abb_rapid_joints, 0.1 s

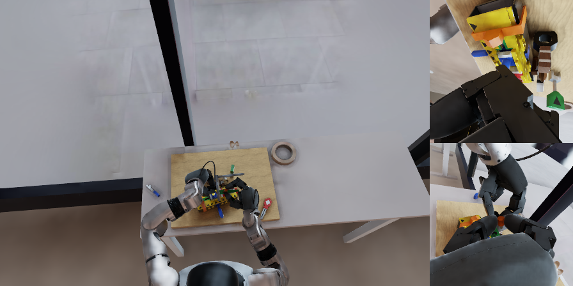R joints -10 -19 18 -30 -3 41 -18, 320 -52 183, 43 86 -27, 86 -31 40, 9, tips -10 68 124, -10 86 122, -47 34 57. L joints -74 30 -64 7 -30 70 -1, 345 2 138, -21 -64 -74, 97 -6 -23, 15, tips 23 67 119, 27 89 124, 51 33 44. Camera -41 -21 1173, 49 0 -87, -3 -100 -2
T_ROB_R: MoveAbsJ [-10.5,-19.1,17.7,-30.3,-2.5,40.7,-17.9], vmax, fine, tool0;
T_ROB_R: g_MoveTo 9.4;
T_ROB_R: Set_thumb [-10.3,68.4,124.1];
T_ROB_R: Set_index [-9.8,85.8,121.7];
T_ROB_R: Set_middle [-47.3,34.5,56.9];
T_ROB_L: MoveAbsJ [-74.2,29.7,-63.5,7.4,-29.9,70.2,-1.2], vmax, fine, tool0;
T_ROB_L: g_MoveTo 15.0;
T_ROB_L: Set_thumb [22.7,66.5,118.6];
T_ROB_L: Set_index [27.1,89.1,123.8];
T_ROB_L: Set_middle [51.0,33.2,44.5];

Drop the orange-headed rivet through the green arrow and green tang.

T_ROB_R: MoveAbsJ [-10.1,-16.9,20.2,-30.3,-3.7,40.8,-19.8], vmax, fine, tool0;
T_ROB_R: g_MoveTo 0.0;
T_ROB_R: Set_index [-9.8,86.0,121.7];
T_ROB_L: g_MoveTo 0.0;
T_ROB_L: Set_thumb [22.8,66.5,118.6];
T_ROB_L: Set_index [27.2,89.4,123.9];
